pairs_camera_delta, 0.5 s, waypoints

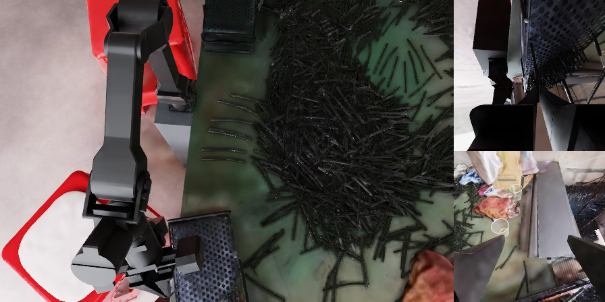R 169 462 374, 75 25 62, -10 96 -26, 86. L -111 253 522, 27 87 42, 96 -26 -9, 2. Camera 747, 0 -26 -97

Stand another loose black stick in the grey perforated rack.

R: position x=+0 y=+0 z=+0 | L: position x=+1 y=+2 z=+11 rotation rx=-0.3 ry=-0.9 rz=-0.4 grip=-2
